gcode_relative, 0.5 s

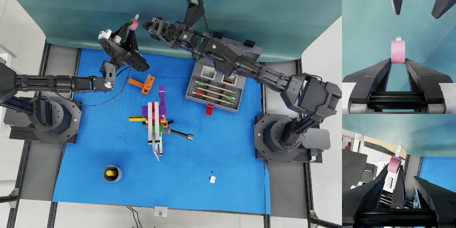R 253 71 375, 47 80 -37, 22 -51 -83, 41. L 266 146 345, 98 -22 2, -12 -60 -79, 19. Camera -195 -21 1047, 25 1 -97, 8 -100 1

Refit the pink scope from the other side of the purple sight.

T1 G91 G1 X16.7 Y23.3 Z3.5 A-1.2 B7.2 C-5.2 S41.7
T2 G91 G1 X19.5 Y3.6 Z5.4 A2.7 B-4.5 C5.5 S0.0
